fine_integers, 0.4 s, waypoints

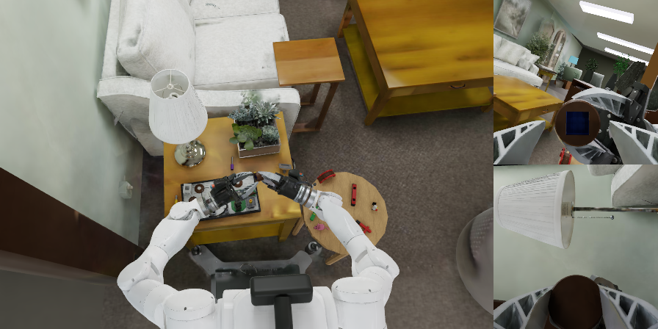R 479 -20 249, 45 88 17, 8 16 -98, 38. L 470 13 248, 41 -91 12, -86 -34 39, 52. Camera 17 59 1433, 40 -2 -92, -7 -100 -1
47937,-1960,24943,-13666,3306,-3907,3772,46995,1253,24817,14784,-5795,12813,5211

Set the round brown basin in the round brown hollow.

47928,-1932,24950,-13653,3312,-3907,2688,47722,-324,25124,14788,-5826,12795,5261
